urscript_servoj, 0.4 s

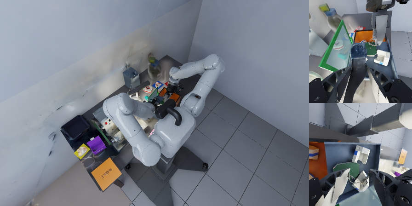R joints -98 34 66 -118 -64 -47 -30, 256 -274 190, -10 51 -86, -16 84 52, 45. L joints -51 -92 44 -130 -128 -12 18, 277 -154 223, 29 -64 -71, -95 -26 -16, 33. Camera -181 348 1260, 38 -41 -83, -72 -69 1
servoj([-1.7176, 0.5924, 1.1540, -2.0615, -1.1130, -0.8284, -0.5220]) # right
rq_move(108) # right
servoj([-0.8836, -1.6044, 0.7753, -2.2730, -2.2420, -0.2063, 0.3171]) # left
rq_move(147) # left

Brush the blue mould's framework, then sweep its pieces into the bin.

rq_move(146) # right
servoj([-0.7128, -1.7450, 0.8299, -2.2087, -2.0665, -0.3071, 0.4515]) # left
rq_move(179) # left
